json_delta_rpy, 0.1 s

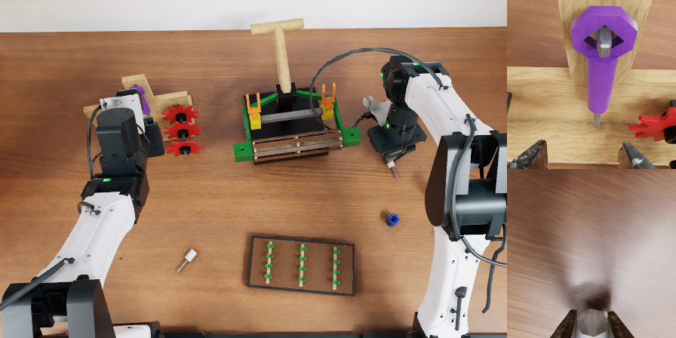R 397 -243 19, -18 -6 -98, 33 -95 0, 14. L 422 284 143, 81 15 -56, 17 -99 -1, 36. Camera 25 41 881, 37 2 -93, 0 -100 -2

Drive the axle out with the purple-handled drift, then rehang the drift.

{"right": {"grip": 0.00}, "left": {"position": {"x": 1.4, "y": 0.2, "z": -1.1}, "rotation": {"roll": 0.0, "pitch": 0.2, "yaw": 0.0}}}
